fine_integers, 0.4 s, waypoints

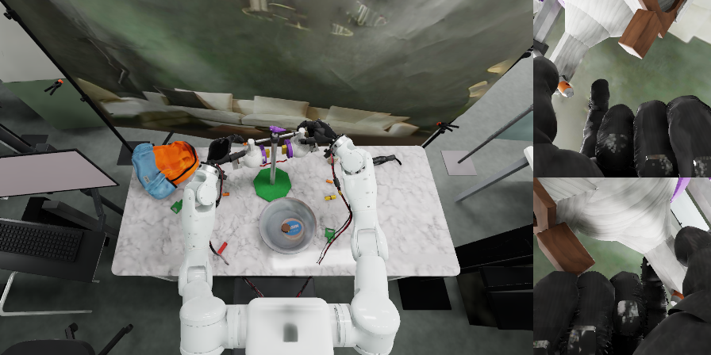R 654 -83 420, -20 93 -31, -97 -22 -3, 20, tips -20 -149 180, -16 -169 173, -14 -128 91, -2 -131 77, 6 -133 70. L 599 139 428, 22 -94 -26, 97 22 1, 39, tips -39 140 197, -22 178 196, -29 126 96, -17 127 82, -2 122 75. Camera 47 55 1313, 43 -1 -90, -1 -100 0
65354,-8304,41972,-16346,12719,11572,1996,-1961,-14925,18042,-1594,-16932,17340,-1360,-12801,9108,-206,-13103,7707,608,-13264,7035,59857,13941,42795,12173,15140,-9158,3850,-3944,13997,19686,-2166,17822,19555,-2889,12619,9637,-1713,12705,8174,-214,12230,7483

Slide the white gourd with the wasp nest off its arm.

65068,-7277,41974,-16363,12715,11576,0,-2046,-14984,18031,-1612,-16969,17361,-1361,-12801,9106,-209,-13105,7702,608,-13264,7034,59862,13962,42822,12153,15120,-9158,4180,-3877,14059,19670,-2104,17735,19520,-2890,12620,9636,-1714,12705,8173,-215,12230,7482
